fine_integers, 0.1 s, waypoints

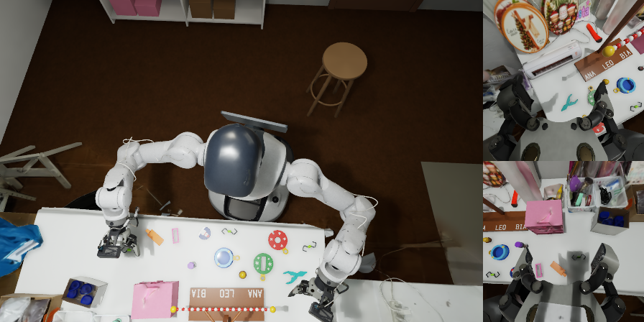R 459 -357 261, 79 20 -58, 23 -97 -1, 121. L 451 344 273, 77 -20 -60, -26 -96 -1, 121. Camera 328 77 1340, -31 -8 -95, -25 97 0
45932,-35655,26133,-26715,-3077,-13809,12060,45080,34376,27280,26935,-3714,13483,12060

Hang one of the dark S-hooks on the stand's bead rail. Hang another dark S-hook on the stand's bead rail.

45903,-35931,25532,-26642,-3771,-13728,8126,44483,33473,26599,26935,-3714,13483,8130
